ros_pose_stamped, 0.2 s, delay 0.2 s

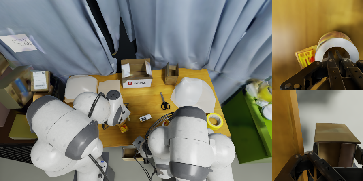R 78 -27 -29, 9 2 -100, -100 -2 -9, 67. L 286 152 53, 0 1 -100, 100 10 0, 8. Camera -120 28 1127, 51 0 -86, 1 -100 0
right_pose: {position: {x: 0.0777, y: -0.0268, z: -0.0290}, orientation: {x: -0.715, y: 0.698, z: -0.025, w: 0.040}}
right_gripper: {position: 0.0665}
left_pose: {position: {x: 0.2859, y: 0.1522, z: 0.0527}, orientation: {x: -0.672, y: -0.741, z: -0.003, w: 0.006}}
left_gripper: {position: 0.0084}

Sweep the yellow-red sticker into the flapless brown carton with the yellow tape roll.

right_gripper: {position: 0.0662}
left_pose: {position: {x: 0.3145, y: 0.1608, z: 0.0823}, orientation: {x: -0.617, y: -0.787, z: -0.004, w: 0.002}}
left_gripper: {position: 0.0329}
